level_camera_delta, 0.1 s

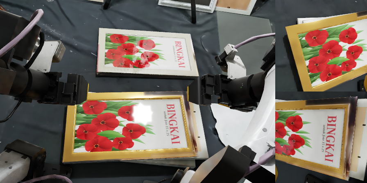R 229 505 293, -40 87 28, 92 38 12, 94. L -119 499 287, 37 85 37, 93 -33 -17, 94. Camera 730, 10 86 51, 99 -11 0

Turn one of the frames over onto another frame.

R490504496506490508500 L514507483495494489500
